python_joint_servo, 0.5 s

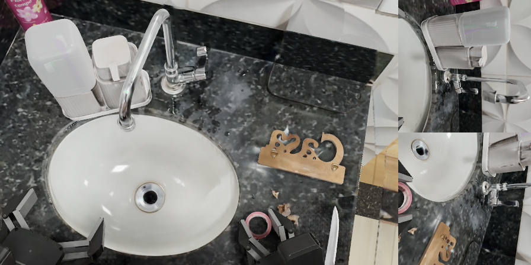R joints 18 -44 32 -145 -35 40 -23, 301 -49 43, 69 49 -53, 58 -81 0, 41. L joints 70 9 6 -148 8 3 -2, 256 231 100, 95 -13 -28, -13 -99 2, 107. Camera 164 13 750, 35 9 -93, 26 -97 0
right.servo_j([0.322, -0.766, 0.555, -2.531, -0.605, 0.706, -0.404])
right.gripper.move(0.041)
left.servo_j([1.216, 0.163, 0.101, -2.581, 0.146, 0.046, -0.037])
left.gripper.move(0.107)

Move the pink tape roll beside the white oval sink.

right.servo_j([0.400, -0.814, 0.584, -2.514, -0.542, 0.602, -0.394])
right.gripper.move(0.028)
